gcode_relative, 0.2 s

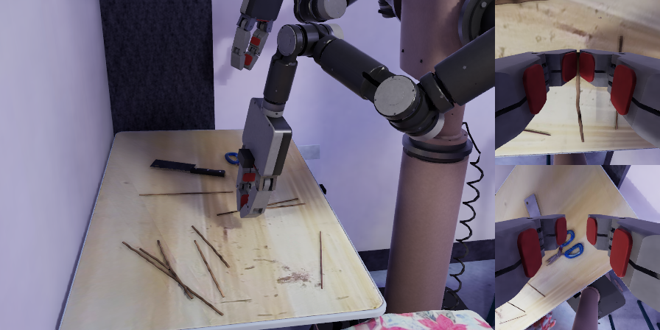R 430 -420 260, 32 -2 -95, -67 -72 -21, 34. L 486 93 50, 18 -17 -97, 14 -97 20, 10. Camera 632 1169 659, -13 -90 -41, -99 14 0

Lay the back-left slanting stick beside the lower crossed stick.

T1 G91 G1 X0.0 Y0.0 Z0.0 A0.0 B0.0 C0.0 S36.5
T2 G91 G1 X0.0 Y0.1 Z-5.6 A0.4 B-0.4 C-0.6 S9.5
